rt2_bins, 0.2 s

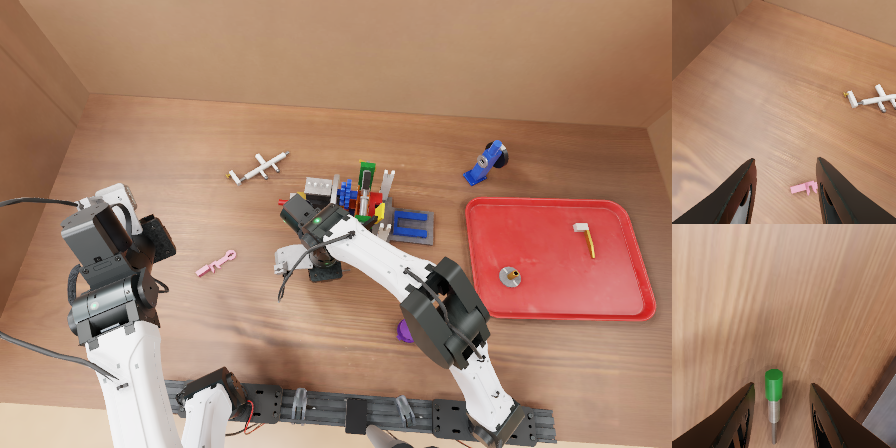R 288 96 27, -1 7 -100, 97 24 1, 37. L 268 401 254, 66 37 -65, 50 -87 2, 40. Camera 36 57 868, 40 1 -92, 7 -100 2

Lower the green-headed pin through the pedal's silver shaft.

0 128 128 128 128 128 128 155 128 128 128 128 128 128 145
